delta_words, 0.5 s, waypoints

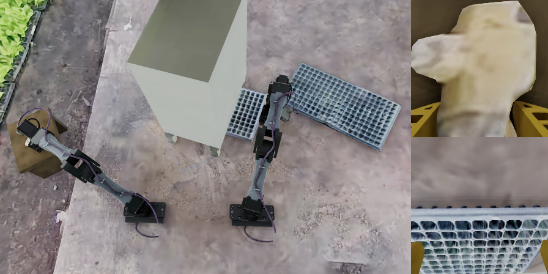R 149 1351 694, -23 97 7, -34 -2 -94, 93. L -939 1296 581, -57 77 28, 46 2 89, 53. Camera 1463, -10 91 40, 99 11 0

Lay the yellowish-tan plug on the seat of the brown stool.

R right 0 tipaway 0 L left 8 up 2 tipaway 1 ccw 1 tipleft 2 close 38
